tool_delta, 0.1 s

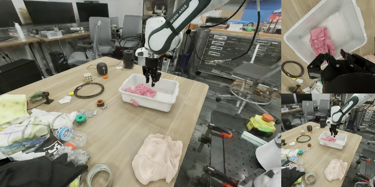R 67 394 657, 0 100 -1, 60 -1 -80, 50. Camera 545, 1 58 81, 100 -2 0

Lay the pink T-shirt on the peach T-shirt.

R500500514502500483501
